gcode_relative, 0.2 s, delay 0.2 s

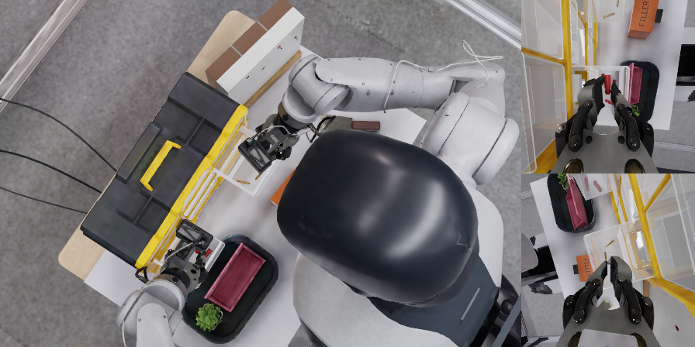R 299 -98 220, 14 63 -77, 96 -27 -5, 4. L 305 141 219, 6 -60 -80, -100 -3 -6, 9. Camera 163 116 1601, 8 -13 -99, -85 -53 0

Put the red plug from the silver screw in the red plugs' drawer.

T1 G91 G1 X0.5 Y5.2 Z-14.5 A-2.1 B0.2 C1.9 S0.0
T2 G91 G1 X-0.7 Y-0.8 Z-18.1 A3.6 B0.1 C-0.8 S0.0
